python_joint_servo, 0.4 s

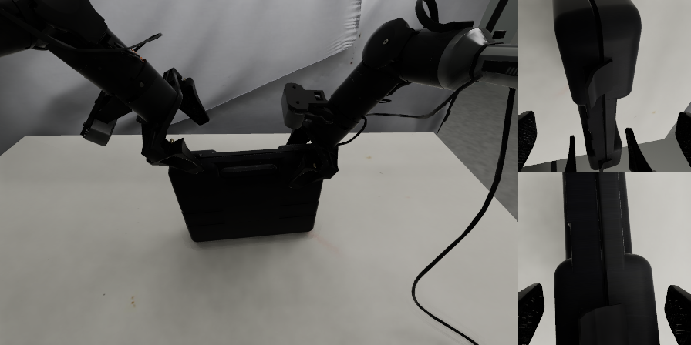R joints 25 110 -90 31 67 -82, 364 -70 191, 4 53 -85, 100 -1 4, 84. L joints -22 95 -90 -22 68 -106, 346 90 261, 21 -43 -88, 98 3 22, 98. Camera 14 -10 489, 74 1 -67, -1 -100 -2
right.servo_j([0.443, 1.911, -1.572, 0.546, 1.178, -1.429])
right.gripper.move(0.084)
left.servo_j([-0.378, 1.653, -1.577, -0.386, 1.181, -1.848])
left.gripper.move(0.098)

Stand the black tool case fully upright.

right.servo_j([0.443, 1.911, -1.570, 0.545, 1.178, -1.429])
right.gripper.move(0.096)
left.servo_j([-0.372, 1.625, -1.573, -0.388, 1.170, -1.825])
left.gripper.move(0.099)
